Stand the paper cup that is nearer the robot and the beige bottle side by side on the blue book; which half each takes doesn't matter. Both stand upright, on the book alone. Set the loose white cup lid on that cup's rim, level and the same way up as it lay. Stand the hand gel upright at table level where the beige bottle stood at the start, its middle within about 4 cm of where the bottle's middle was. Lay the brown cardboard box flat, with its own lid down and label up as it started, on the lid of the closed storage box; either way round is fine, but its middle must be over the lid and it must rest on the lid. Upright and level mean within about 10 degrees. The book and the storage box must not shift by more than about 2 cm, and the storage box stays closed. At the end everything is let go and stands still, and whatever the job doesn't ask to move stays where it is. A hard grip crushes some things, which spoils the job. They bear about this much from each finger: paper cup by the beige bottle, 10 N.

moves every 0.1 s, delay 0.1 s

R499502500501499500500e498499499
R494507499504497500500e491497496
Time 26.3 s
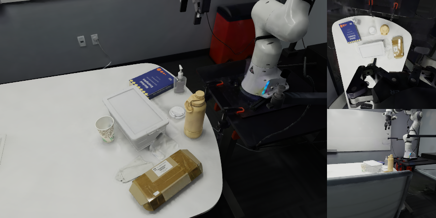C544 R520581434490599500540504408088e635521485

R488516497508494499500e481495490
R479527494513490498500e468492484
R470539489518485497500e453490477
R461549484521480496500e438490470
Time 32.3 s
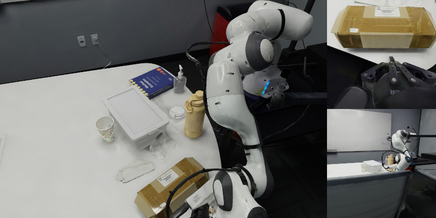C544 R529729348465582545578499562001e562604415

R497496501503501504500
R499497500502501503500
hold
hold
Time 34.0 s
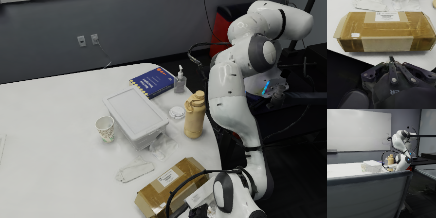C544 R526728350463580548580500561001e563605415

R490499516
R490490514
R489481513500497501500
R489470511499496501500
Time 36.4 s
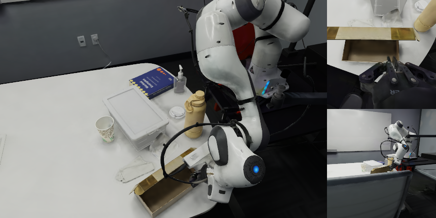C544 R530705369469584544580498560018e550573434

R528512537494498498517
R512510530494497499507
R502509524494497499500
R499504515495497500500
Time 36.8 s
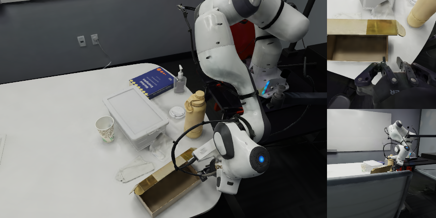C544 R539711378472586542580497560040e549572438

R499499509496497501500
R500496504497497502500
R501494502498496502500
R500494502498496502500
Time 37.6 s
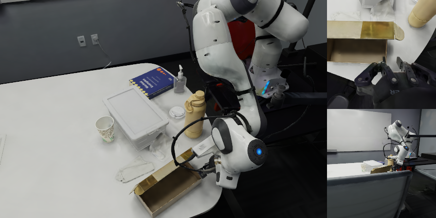C544 R539711380471588538579499561040e548570440

R499500502
hold
R500502499
R500502499
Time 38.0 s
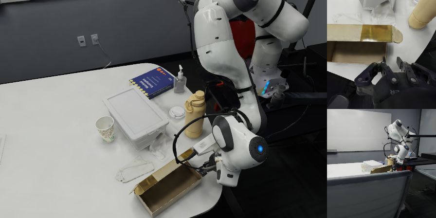C544 R539711381470588538579500562040e548568441

R500502499
R500502499
R500502498
R501502498
R501502498
R501502498
R501502498
R501502498
R501502498
R501502498
R500501498
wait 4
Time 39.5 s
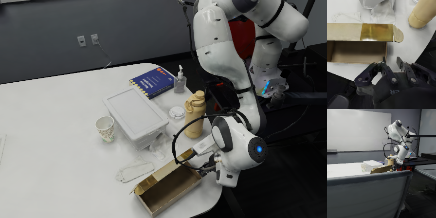C544 R539711380470588538579500562040e548569441

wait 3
R496504502501501500500
R492509503501503500500
R489515505501504500500
R486520508501504500500
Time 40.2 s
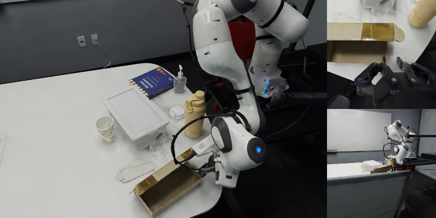C544 R538711380471588537579500561040e548570441

R488523509501503500500
R490524510
R492524509
R492524509
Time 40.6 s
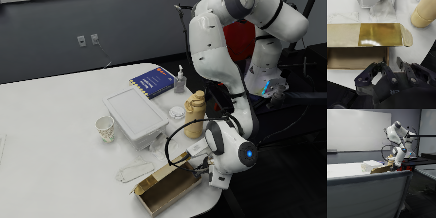C544 R535717383472587540581499559040e546574441

R493521507
R494518506
R496512503
R497507501
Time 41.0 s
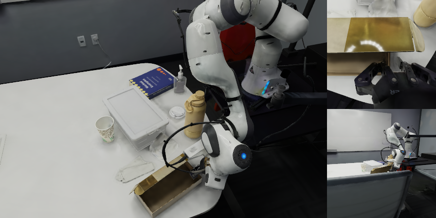C544 R533723386472587540581499559040e545578441

R498503499
R498502499
R498501500499500501460
R499501500499500501460
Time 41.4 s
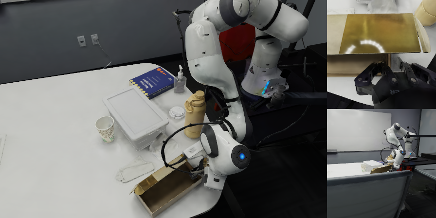C544 R533724386473588539581499558038e544579441

R499500500500500501463
R500499500500500501474
R501499500500500500484
R501499500500500500493
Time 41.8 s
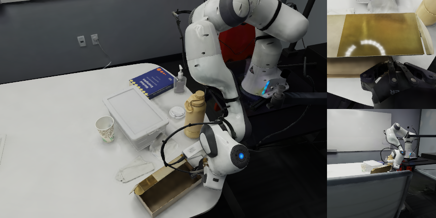C544 R532725386472588539582500558005e544579441

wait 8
R500491500
R500484500
R500464501501502500497
R500446502501503500497
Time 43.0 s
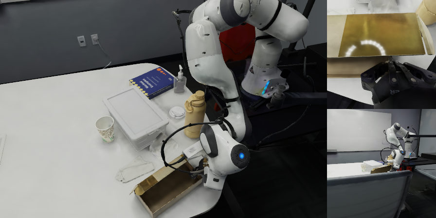C544 R532724385473588538582500558004e545577441

R496426507501513500497
R491413515502521501497
R480410527503531501497
R472413536503538501497
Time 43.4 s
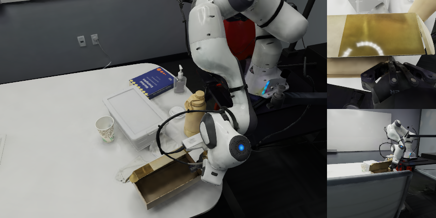C544 R532707383479589541589500545004e547567445

R463427546503544500497
R455440552503548500497
R448458556503551499497
R445471556502552498497
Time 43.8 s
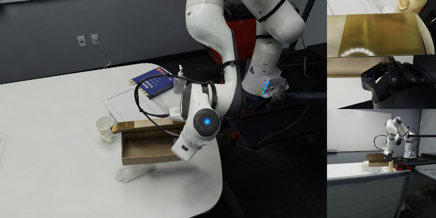C544 R522688392495589546600502508004e549556454

R443485555502552497497
R443493554502551497497
R447498550502546496497
R452502544502541495497
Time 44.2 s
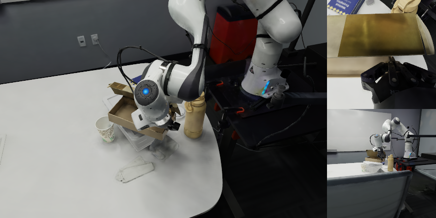C544 R502681411520589540587503451004e547555466

R462505533501532495497
R471506525501524495497
R476508522501520494497
R476509523501518494497
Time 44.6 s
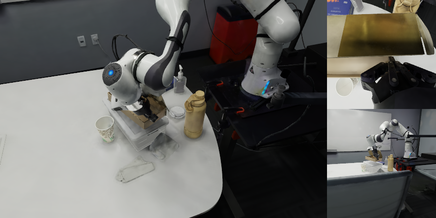C544 R488681422531590531567503426004e543560472

R482512519501513494497
R488514515501509494497
R497512509501506494497
R503508505501504494497
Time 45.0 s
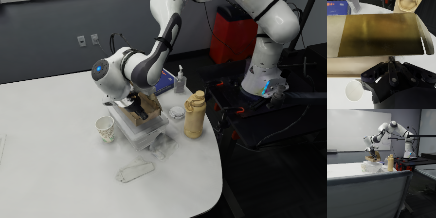C544 R481684427534590527558503419004e541564473

R505503504501502494497
R505500505501502494497
R505499505501501494497
R505499505501501494497
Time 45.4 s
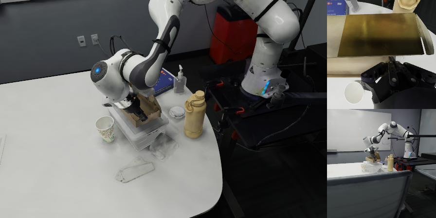C544 R481686427535590527557502418004e540566473

R505500504501501495497
R504501502500500496497
R503501501
hold
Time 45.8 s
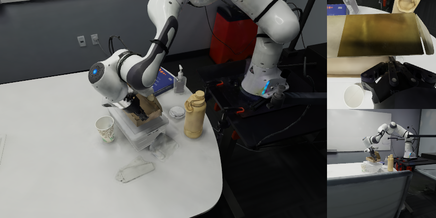C544 R482686428539588528556501417004e539568473

hold
R500498502
R500498502
R500499502
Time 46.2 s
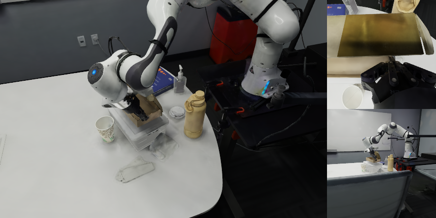C544 R482686428540588527556500417004e539569474

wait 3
R501505501
R501510501
R501517501
R500523501
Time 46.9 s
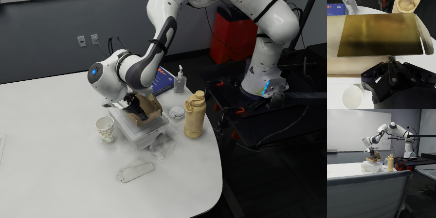C544 R482686428541587527556499417004e538569474

R499526501
R496528500
R494525500501500503497
R492521499501500504497
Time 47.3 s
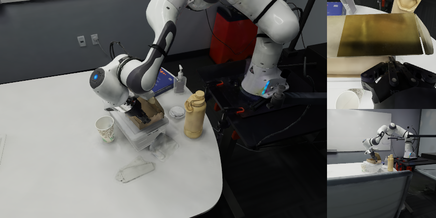C544 R484692428543587526556498417004e537572474

R491515499501500504497
R491511498501500504497
R490510498501500504497
R491510498501500504497
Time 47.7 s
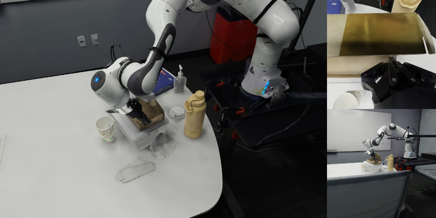C544 R485694428543587526556498417004e537573474

R491510498501500504497
R493508499501500503497
R495507499
R495507499
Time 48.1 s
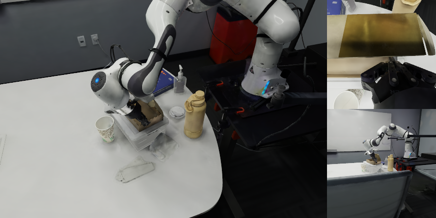C544 R483694428541587527556499417004e537573473

R498503500500500502523
R500499500500500501523
R501499501500501501521
R502499501500501501511
